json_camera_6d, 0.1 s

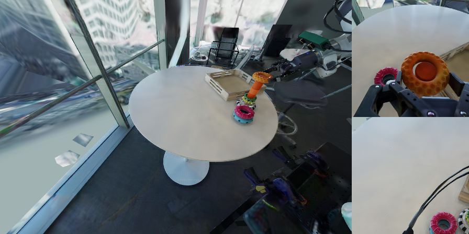R 436 -194 574, -81 30 51, 19 -69 70, 84. Camera 466, 2 -69 -72
{"arm": {"position": [0.436, -0.194, 0.574], "rotation": [-0.560, -0.657, -0.504, 0.187, -0.693, 0.696], "gripper": 0.084}}

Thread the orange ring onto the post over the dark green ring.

{"arm": {"position": [0.435, -0.173, 0.607], "rotation": [-0.554, -0.655, -0.514, 0.198, -0.703, 0.683], "gripper": 0.053}}
